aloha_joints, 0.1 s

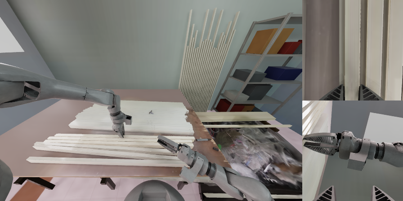R joints -89 -20 13 -119 -93 54 -30, 343 -26 194, 53 84 8, -17 2 99, 46. L joints -56 52 132 -110 -34 44 -45, 471 254 50, 0 0 -100, -100 2 0, 17. Base. Camera 52 26 652, 84 0 -54, 0 -100 0
[-0.980, 0.902, 2.307, -1.915, -0.597, 0.761, -0.785, 0.15, -1.557, -0.342, 0.221, -2.082, -1.622, 0.945, -0.530, 0.38, 0.000, 0.000, 0.000]

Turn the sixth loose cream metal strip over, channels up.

[-0.989, 0.905, 2.308, -1.925, -0.598, 0.764, -0.788, 0.00, -1.549, -0.335, 0.175, -2.082, -1.737, 0.877, -0.629, 0.38, 0.000, 0.000, 0.000]
